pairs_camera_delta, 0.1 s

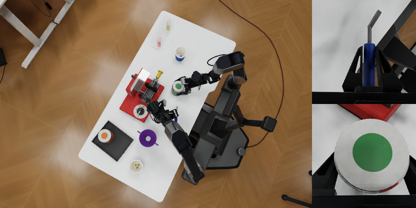R 139 -105 1357, -84 25 49, -15 -96 22, 80. L 120 67 1283, 56 -6 83, 74 -41 -53, 17. Camera 1357, -1 -23 -97

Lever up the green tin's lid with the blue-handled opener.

R: position x=+8 y=+13 z=+0 rotation rx=+0.0 ry=+5.2 rz=+17.8 grip=-12 | L: position x=+0 y=+0 z=+0 grip=-17
